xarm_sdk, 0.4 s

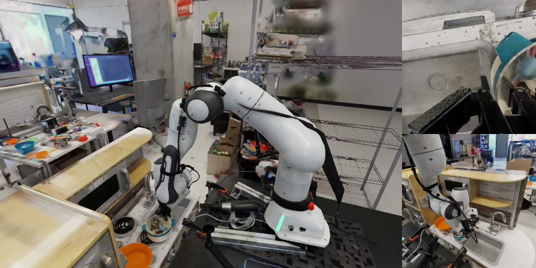R 529 30 67, 0 -1 -100, 8 100 -1, 22. Camera 40 661 894, 39 -82 -42, -90 -43 0
arm.set_servo_cartesian([528.7, 29.6, 67.2, -179.6, -0.1, 175.3])
arm.set_gripper_position(213)

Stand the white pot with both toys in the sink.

arm.set_servo_cartesian([530.1, 29.8, 65.4, -179.9, -0.1, 174.9])
arm.set_gripper_position(214)
